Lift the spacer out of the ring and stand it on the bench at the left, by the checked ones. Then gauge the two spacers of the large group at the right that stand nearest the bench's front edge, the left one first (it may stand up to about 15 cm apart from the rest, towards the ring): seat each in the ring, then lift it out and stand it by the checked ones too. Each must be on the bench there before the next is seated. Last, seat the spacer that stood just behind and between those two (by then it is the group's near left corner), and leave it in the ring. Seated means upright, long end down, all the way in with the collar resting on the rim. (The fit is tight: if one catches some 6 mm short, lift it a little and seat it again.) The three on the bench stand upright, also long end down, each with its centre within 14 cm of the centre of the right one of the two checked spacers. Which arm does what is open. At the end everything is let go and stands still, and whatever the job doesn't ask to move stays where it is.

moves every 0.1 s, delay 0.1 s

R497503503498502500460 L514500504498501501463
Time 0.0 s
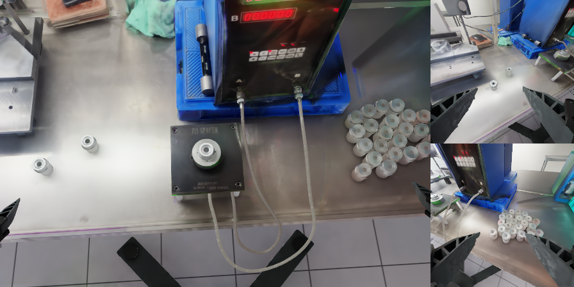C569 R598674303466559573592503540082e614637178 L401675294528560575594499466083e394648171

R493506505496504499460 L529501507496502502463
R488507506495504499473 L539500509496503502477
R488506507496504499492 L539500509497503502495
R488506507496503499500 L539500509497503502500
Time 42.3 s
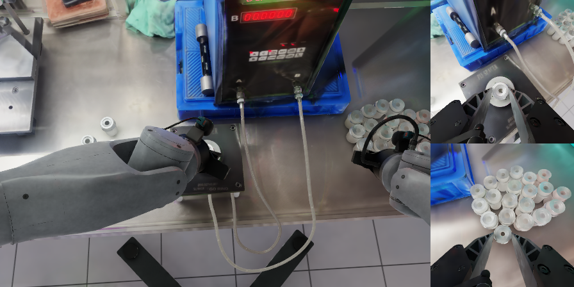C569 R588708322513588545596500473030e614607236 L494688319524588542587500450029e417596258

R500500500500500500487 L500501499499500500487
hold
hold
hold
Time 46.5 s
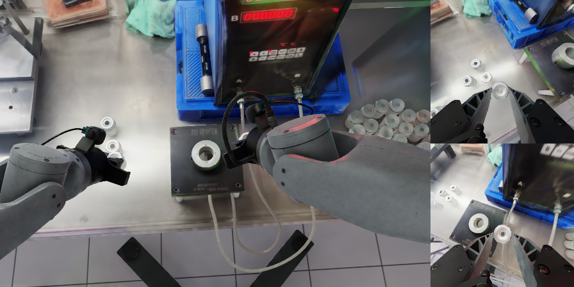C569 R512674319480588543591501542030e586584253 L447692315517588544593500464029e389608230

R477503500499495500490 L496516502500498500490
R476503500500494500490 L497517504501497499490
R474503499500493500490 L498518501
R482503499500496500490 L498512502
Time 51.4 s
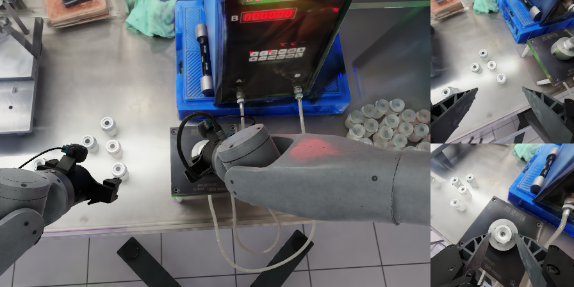C569 R494689319472588539582501557041e574591266 L442687306515588545595500469081e384615217

hold
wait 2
R500491501
R500483501
R501471498500500501540
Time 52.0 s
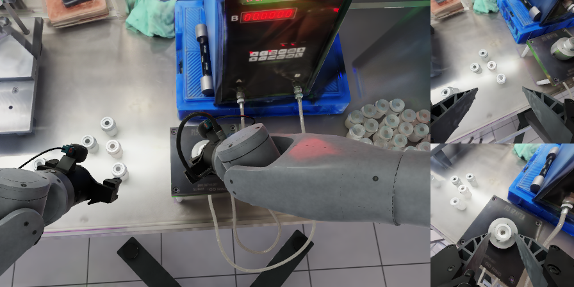C569 R494687318473588538582500557042e574590265 L442687306515588545595500469081e384615217

R504464495500500501540
R508463490501501501528
R512465485502501500509
R511472485
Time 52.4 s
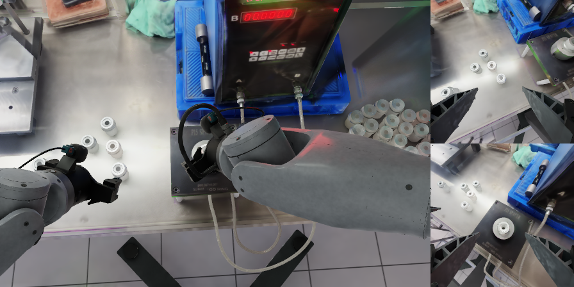C569 R497675315473589538582501557081e578585259 L442687306515588545595500469081e384615217

R509477488
R505488494e511500492
R501495499e507503498
R500500499
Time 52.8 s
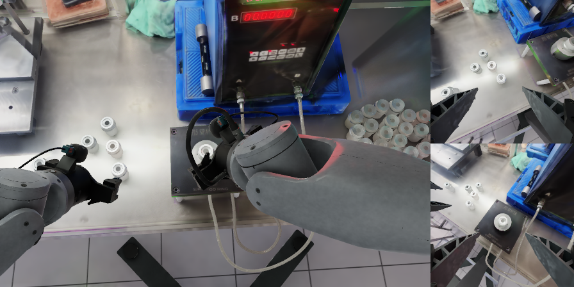C569 R500668311473588539582500557082e583582253 L442687306515588545595500469081e384615217

hold
hold
hold
hold
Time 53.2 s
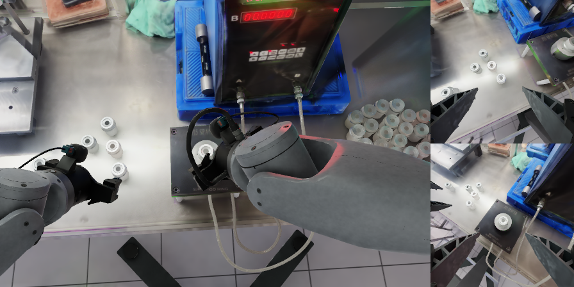C569 R500668310473588539582500557082e584583254 L442687306515588545595500469081e384615217

hold
hold
hold
hold
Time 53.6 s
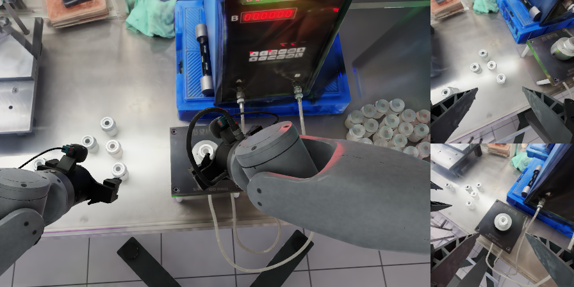C569 R500668311473588539582500557082e584583254 L442687306515588545595500469081e384615217

hold
hold
hold
hold
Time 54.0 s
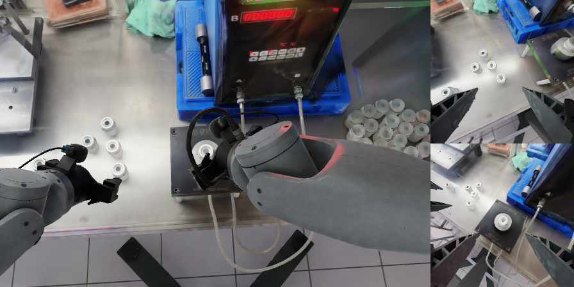C569 R500668311473588539582500557082e584583254 L442687306515588545595500469081e384615217

hold
hold
hold
hold
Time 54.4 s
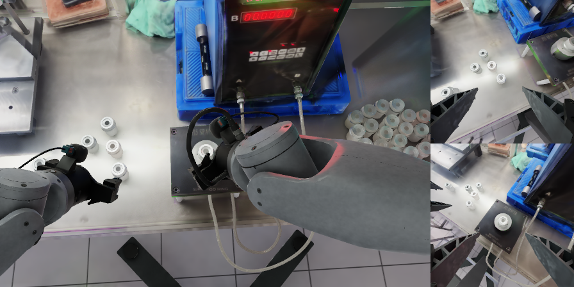C569 R500668311473588539582500557082e584583254 L442687306515588545595500469081e384615217

done
